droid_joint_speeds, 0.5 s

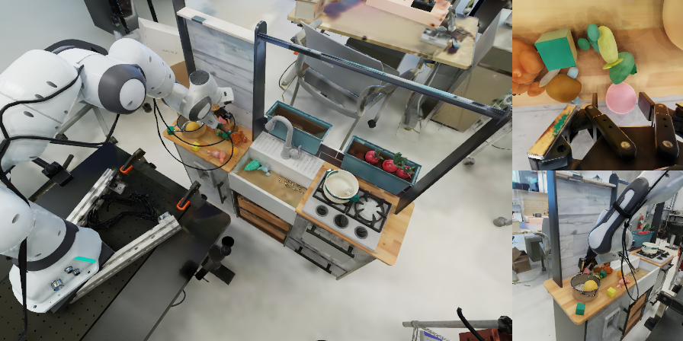R joints 7 71 -1 -80 11 171 -3, 749 86 30, 33 6 -94, -2 100 6, 60. Camera 134 -515 926, 44 29 -85, 56 -83 0

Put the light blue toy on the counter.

[-0.28, -0.49, 0.14, -0.65, -0.06, 0.16, -0.19, 0.32]
